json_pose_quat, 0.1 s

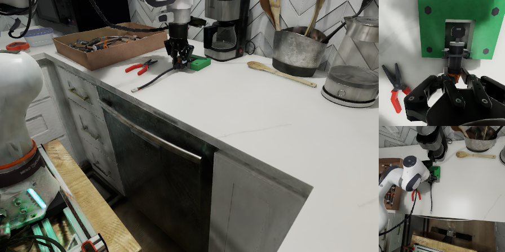R 635 136 24, -1 3 -100, 17 -99 -3, 31. Camera 37 -607 392, 54 61 -58, 75 -67 -2
{"arm": {"position": [0.635, 0.136, 0.024], "rotation": [0.016, -0.996, -0.085, 0.004], "gripper": 0.031}}

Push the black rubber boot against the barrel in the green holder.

{"arm": {"position": [0.635, 0.135, 0.022], "rotation": [0.002, -0.997, -0.081, 0.003], "gripper": 0.052}}
